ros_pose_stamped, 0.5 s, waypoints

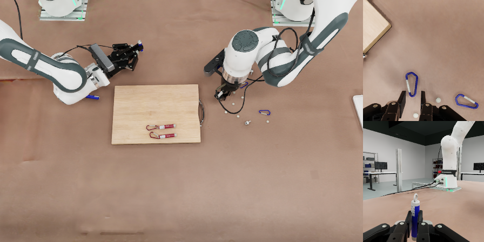R 256 -146 86, -63 77 1, 77 63 -1, 13. L 430 195 26, 0 0 -100, -71 71 0, 27. Camera 872 23 1030, -32 0 -95, -1 100 0
right_pose: {position: {x: 0.2558, y: -0.1463, z: 0.0863}, orientation: {x: -0.304, y: -0.636, z: -0.301, w: 0.642}}
right_gripper: {position: 0.0127}
left_pose: {position: {x: 0.4297, y: 0.1950, z: 0.0264}, orientation: {x: 0.384, y: -0.923, z: 0.000, w: 0.000}}
left_gripper: {position: 0.0269}

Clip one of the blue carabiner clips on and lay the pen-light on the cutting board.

right_pose: {position: {x: 0.2558, y: -0.1463, z: 0.0863}, orientation: {x: -0.304, y: -0.635, z: -0.301, w: 0.642}}
right_gripper: {position: 0.0000}
left_pose: {position: {x: 0.4293, y: 0.1935, z: 0.0181}, orientation: {x: 0.381, y: -0.925, z: 0.001, w: 0.001}}
left_gripper: {position: 0.0266}
